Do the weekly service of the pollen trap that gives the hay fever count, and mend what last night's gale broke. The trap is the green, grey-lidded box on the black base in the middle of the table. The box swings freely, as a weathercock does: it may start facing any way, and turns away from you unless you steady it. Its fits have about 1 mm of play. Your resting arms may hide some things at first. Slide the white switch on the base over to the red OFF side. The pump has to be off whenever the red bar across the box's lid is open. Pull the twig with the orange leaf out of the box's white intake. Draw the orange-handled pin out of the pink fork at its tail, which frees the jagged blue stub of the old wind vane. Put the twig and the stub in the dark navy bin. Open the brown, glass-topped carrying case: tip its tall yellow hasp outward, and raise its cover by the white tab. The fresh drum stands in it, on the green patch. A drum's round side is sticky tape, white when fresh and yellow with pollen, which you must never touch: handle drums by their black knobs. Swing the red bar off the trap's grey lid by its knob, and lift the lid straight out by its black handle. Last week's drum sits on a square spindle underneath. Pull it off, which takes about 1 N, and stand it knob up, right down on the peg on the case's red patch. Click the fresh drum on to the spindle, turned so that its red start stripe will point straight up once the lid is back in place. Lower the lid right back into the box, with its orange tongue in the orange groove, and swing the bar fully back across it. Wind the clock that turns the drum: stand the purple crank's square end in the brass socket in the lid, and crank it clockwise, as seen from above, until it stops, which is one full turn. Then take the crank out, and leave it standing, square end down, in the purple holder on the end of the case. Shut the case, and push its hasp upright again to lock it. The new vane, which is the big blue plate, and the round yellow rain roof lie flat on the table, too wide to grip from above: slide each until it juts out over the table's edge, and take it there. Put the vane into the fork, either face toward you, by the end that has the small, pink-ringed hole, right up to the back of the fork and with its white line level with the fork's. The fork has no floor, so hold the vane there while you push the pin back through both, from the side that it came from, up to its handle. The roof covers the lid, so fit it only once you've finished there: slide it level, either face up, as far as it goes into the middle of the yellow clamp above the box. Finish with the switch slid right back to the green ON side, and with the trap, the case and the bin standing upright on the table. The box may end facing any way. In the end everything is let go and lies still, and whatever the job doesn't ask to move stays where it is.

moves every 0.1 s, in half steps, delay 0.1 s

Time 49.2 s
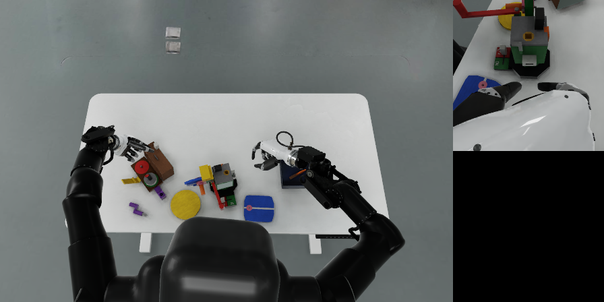C568 R515768348432570479474503596021e593717277 L425775363586550507455571554047e411689298

R452496498497500516500
R458500497495500514500
R456502500495500514500
R453502496497500514500
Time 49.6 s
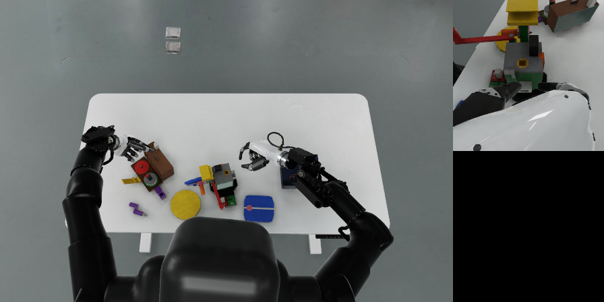C568 R504768347424561477473503596021e589722279 L425775363586550507455571554047e411689298

R462502497497500510500
R470502498497500508500
R482500499499500506500
R486500499498500504500
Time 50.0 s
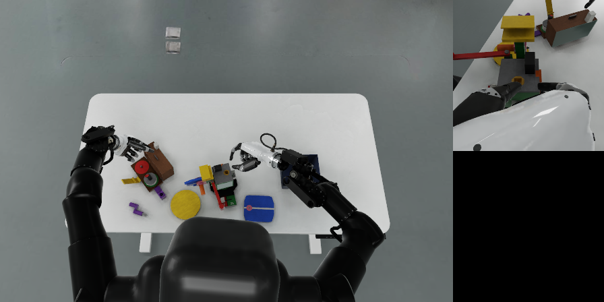C568 R497768347420555476473503596021e585725280 L425775363586550507455571554047e411689298

R486502499498500504500
R484500499499500506500
R486502499
R486502499498500504500
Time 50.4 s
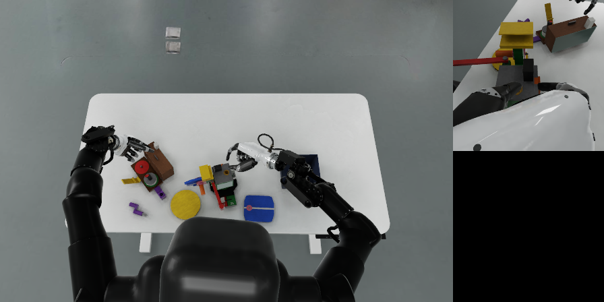C568 R494768347418552475473502596021e583726280 L425775363586550507455571554047e411689298

R486502499496500504500
R492502501
hold
hold
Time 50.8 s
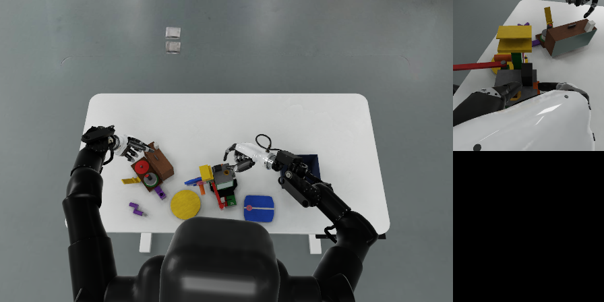C568 R492769346417550475473503596021e582727280 L425775363586550507455571554047e411689298

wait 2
R490504497
R481508494
R479512494
R483510493
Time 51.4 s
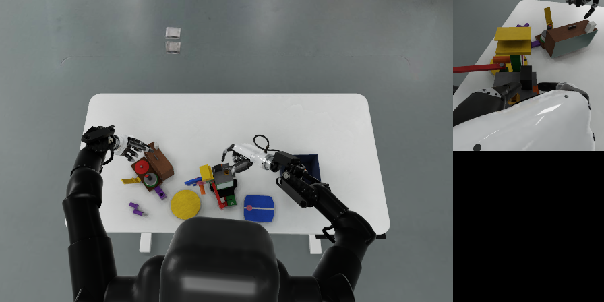C568 R490769346417550475472503596021e581728281 L425775363586550507455571554047e411689298

R492506497
R494508499
R492508497
R488510495
